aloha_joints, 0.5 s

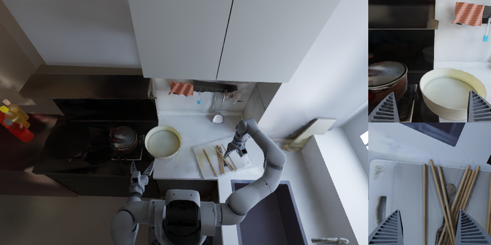R joints 40 -59 -101 -84 -84 79 4, 483 -363 95, -1 0 -100, -40 92 0, 100. L joints 127 -4 -7 -164 -6 16 -6, 348 255 236, 94 -1 -33, 1 -100 3, 119. Camera -139 9 1412, 57 -1 -82, 2 -100 2
[2.222, -0.075, -0.129, -2.864, -0.107, 0.281, -0.097, 0.99, 0.707, -1.027, -1.769, -1.464, -1.467, 1.383, 0.075, 0.83]

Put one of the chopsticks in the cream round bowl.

[2.222, -0.075, -0.129, -2.864, -0.107, 0.281, -0.097, 0.99, 0.751, -1.078, -1.928, -1.518, -1.498, 1.263, 0.026, 0.19]
